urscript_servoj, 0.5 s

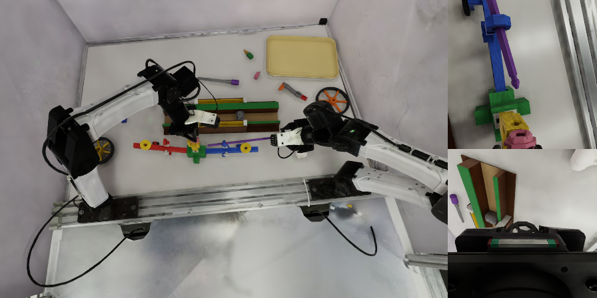R joints 41 51 30 -32 -8 -56, 173 -220 115, 36 50 -79, -90 -4 -43, 45. L joints -49 109 94 -74 26 54, 186 81 151, -32 -30 -90, -94 25 25, 21. Camera -145 5 885, 36 -2 -93, -9 -100 -2
servoj([0.7150, 0.8888, 0.5220, -0.5529, -0.1367, -0.9727]) # right
rq_move(132) # right
servoj([-0.8507, 1.9045, 1.6320, -1.2839, 0.4532, 0.9387]) # left
rq_move(197) # left

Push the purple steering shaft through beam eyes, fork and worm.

servoj([0.7107, 0.8953, 0.5258, -0.5540, -0.1587, -0.9761]) # right
rq_move(253) # right
servoj([-0.8513, 1.9053, 1.6272, -1.2838, 0.4406, 0.9384]) # left
rq_move(207) # left
